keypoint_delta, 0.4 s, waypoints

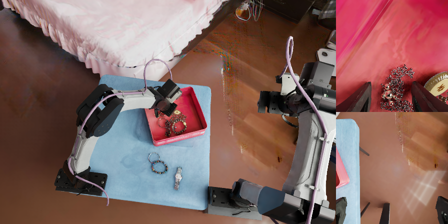R 371 597 342, 7 88 47, 99 -1 -13, 90. L 25 891 489, 26 91 33, 78 1 -62, 41. Camera 908, 2 89 46, 100 -2 0

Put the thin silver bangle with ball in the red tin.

R500500500 L464395404505500498498501503
